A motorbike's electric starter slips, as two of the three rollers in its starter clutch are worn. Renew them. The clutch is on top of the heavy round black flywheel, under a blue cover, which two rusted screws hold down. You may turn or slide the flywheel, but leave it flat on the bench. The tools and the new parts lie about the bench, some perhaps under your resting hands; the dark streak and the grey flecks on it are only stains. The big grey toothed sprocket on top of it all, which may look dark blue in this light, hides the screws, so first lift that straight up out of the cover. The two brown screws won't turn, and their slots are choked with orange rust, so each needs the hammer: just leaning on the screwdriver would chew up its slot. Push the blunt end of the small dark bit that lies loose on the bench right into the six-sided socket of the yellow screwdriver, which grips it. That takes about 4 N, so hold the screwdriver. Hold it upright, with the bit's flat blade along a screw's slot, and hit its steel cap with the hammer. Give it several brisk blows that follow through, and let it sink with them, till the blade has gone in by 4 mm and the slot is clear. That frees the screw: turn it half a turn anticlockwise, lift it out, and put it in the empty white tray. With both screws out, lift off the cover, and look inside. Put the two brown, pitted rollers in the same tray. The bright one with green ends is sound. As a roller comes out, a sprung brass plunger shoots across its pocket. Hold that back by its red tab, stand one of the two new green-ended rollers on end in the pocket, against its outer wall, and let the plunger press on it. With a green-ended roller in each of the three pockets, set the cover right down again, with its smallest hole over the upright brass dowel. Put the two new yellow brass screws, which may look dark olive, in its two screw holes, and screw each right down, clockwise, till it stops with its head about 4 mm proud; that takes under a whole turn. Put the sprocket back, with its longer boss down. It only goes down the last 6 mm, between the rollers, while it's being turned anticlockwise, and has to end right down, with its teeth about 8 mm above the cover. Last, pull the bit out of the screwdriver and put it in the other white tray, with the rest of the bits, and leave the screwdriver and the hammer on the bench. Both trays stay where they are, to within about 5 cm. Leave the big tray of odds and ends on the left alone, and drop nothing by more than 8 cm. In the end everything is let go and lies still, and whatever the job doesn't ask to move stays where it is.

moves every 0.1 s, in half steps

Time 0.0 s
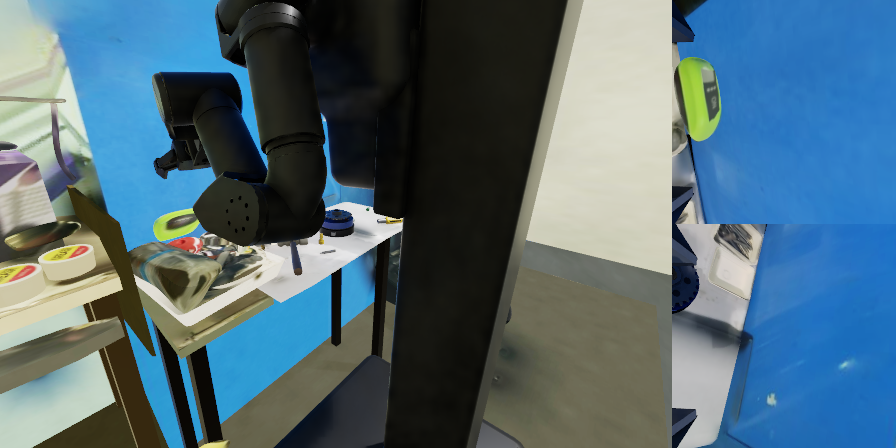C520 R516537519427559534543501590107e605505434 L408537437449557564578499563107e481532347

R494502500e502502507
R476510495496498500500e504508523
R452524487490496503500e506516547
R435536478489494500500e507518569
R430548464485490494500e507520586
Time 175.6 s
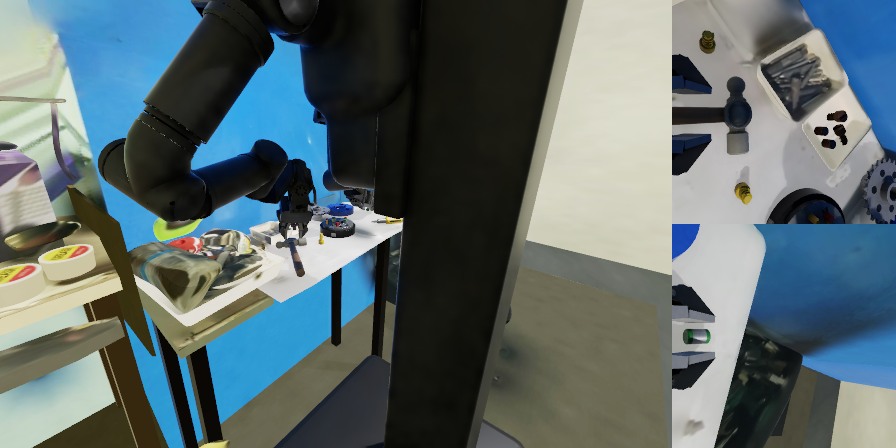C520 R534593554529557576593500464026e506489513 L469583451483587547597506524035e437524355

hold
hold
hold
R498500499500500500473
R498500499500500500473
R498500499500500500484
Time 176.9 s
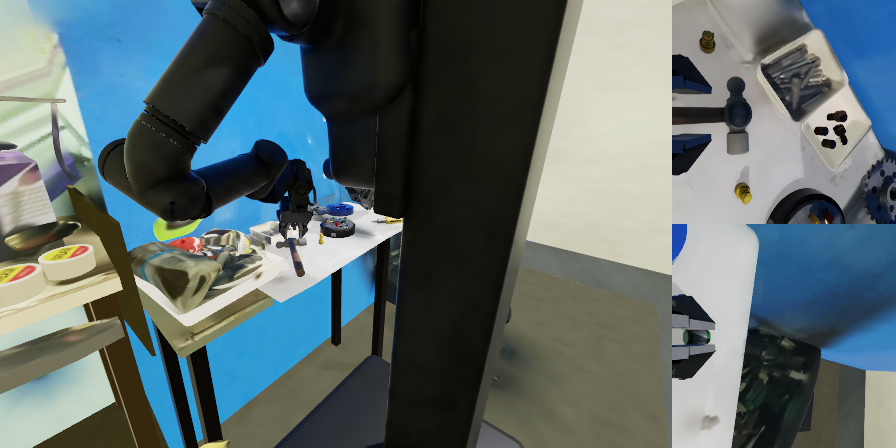C520 R534591553528567568588511453013e512480520 L469583451483587547597506524035e437524355

R494482493487522529490e556442546
R495484492487522529490e561446542
R494490487487524529490
R492494486487522529490
R491498484487522529490
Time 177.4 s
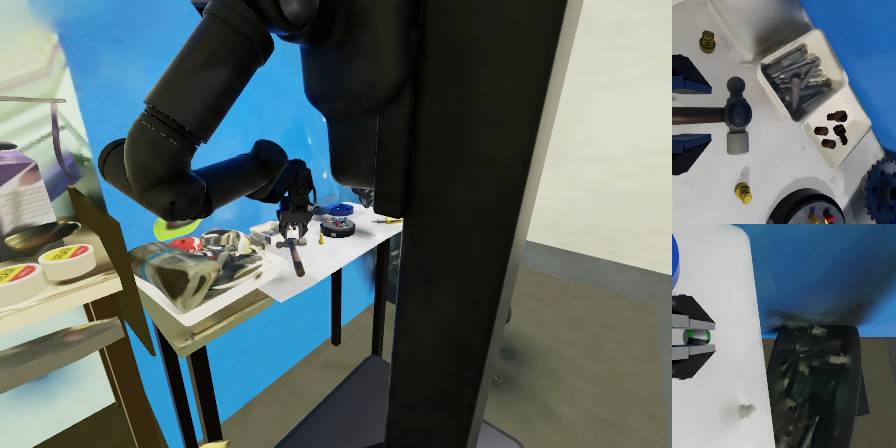C520 R532589549521581554572525435013e526467529 L469583451483587547597506524035e437524355

R492500482488522527490
R490500481487522529490
R490500479487522529490
R492500480485522529490
R492502480486522527490
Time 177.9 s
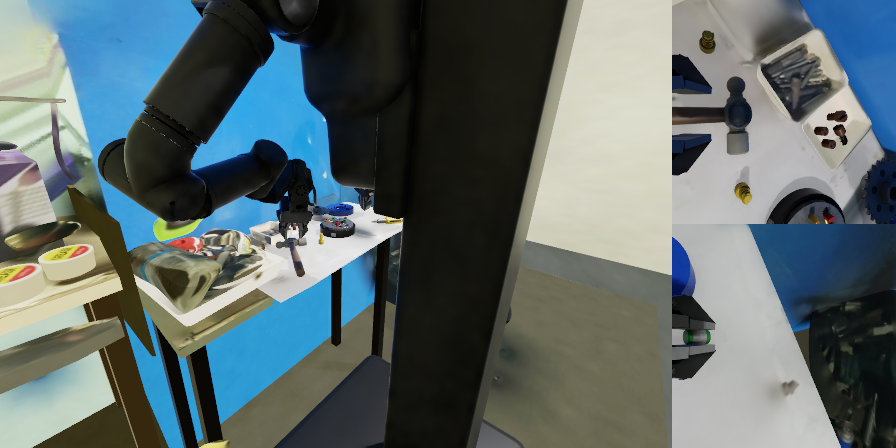C520 R530590544508591541550531420013e543462533 L469583451483587547597506524035e437524355

R496502482488524527490
R494502481487522529490
R495502479486522527490
R495502479486522527490
R492500480487522529490
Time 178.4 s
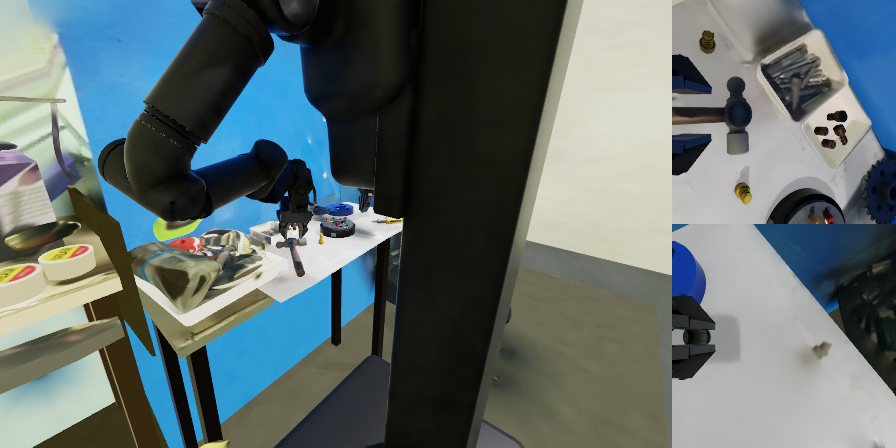C520 R527590539493595530528531409013e559460533 L469583451483587547597506524035e437524355

R497502480488524527490
R494502481486524527490
R494502481486522527490
R498500489492514516490
R499502487493512514490
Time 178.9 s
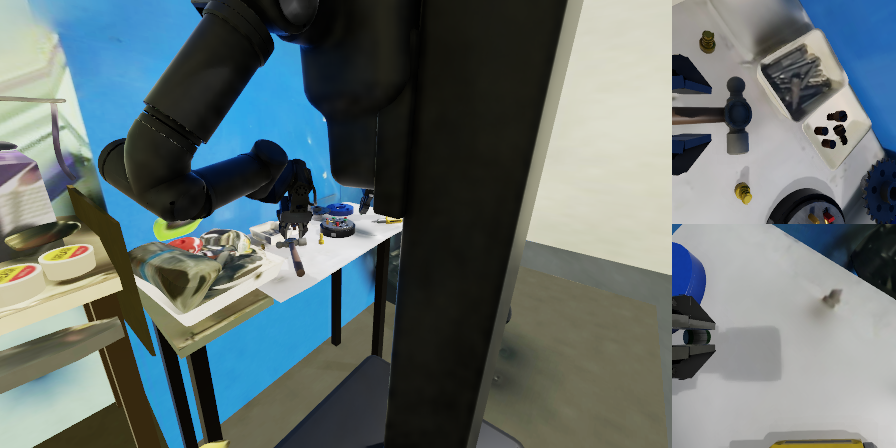C520 R526591535475594523504524403013e576463529 L469583451483587547597506524035e437524355

R490500486492514521490
R499502487491514518490
R501504485491512514490
R500502489493512514490
R500502489493512514490
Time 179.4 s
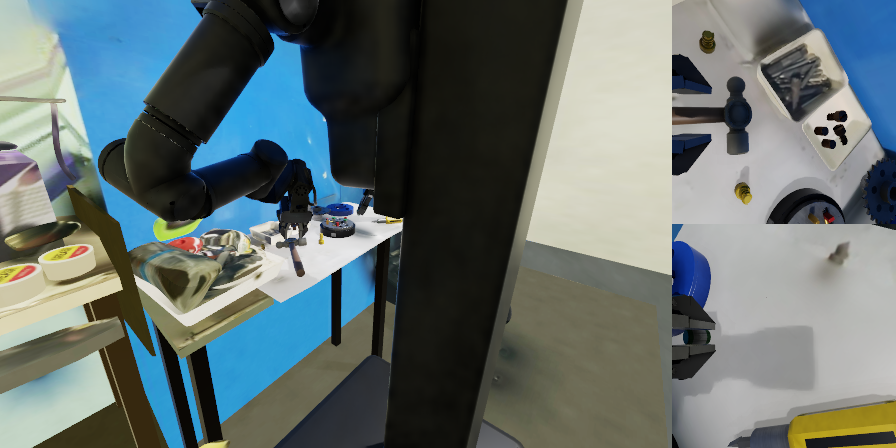C520 R524591532463591519490517402013e584465525 L469583451483587547597506524035e437524355

R502504490493512512490
R502504490494510511490
R499502491493510512490
R496500492493512512490
R499502491493512512490
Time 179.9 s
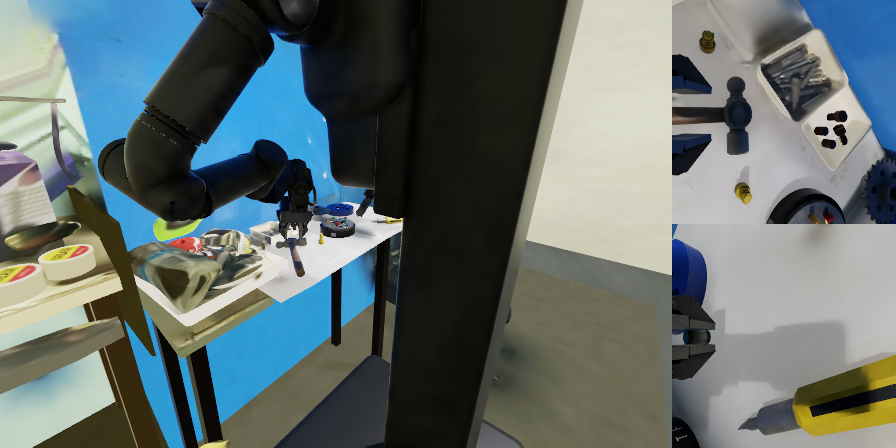C520 R523591530456588518480510402013e588467523 L469583451483587547597506524035e437524355

R500502494497508509490
R503502492495508509490
R498500493493510512490
R499502491493510512490
R501504492494510511490
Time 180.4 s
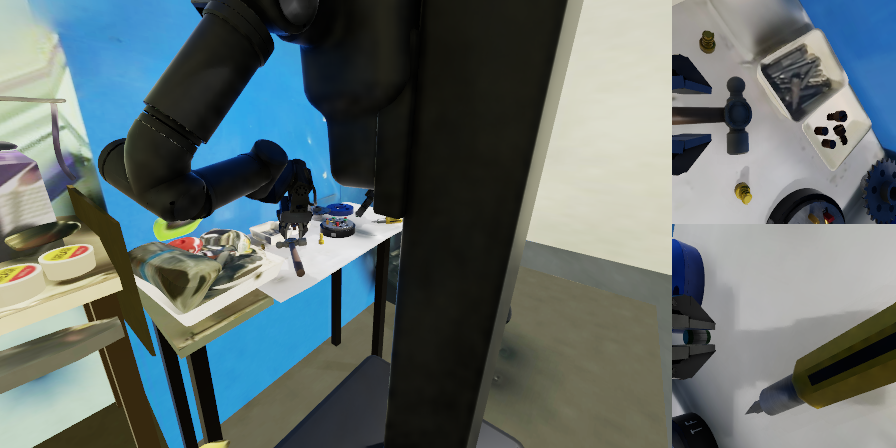C520 R522592527448583518471502404013e589468522 L469583451483587547597506524035e437524355

R499502491497508509490
R500502496
hold
hold
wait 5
R500502500
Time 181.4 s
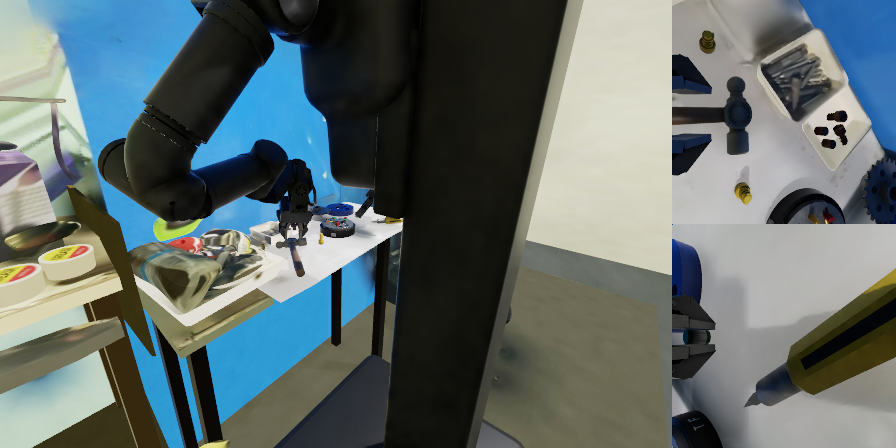C520 R522592527445582518469500405013e588469522 L469583451483587547597506524035e437524355

R500506500
R500508500
R501508498
R503508499
R503508499
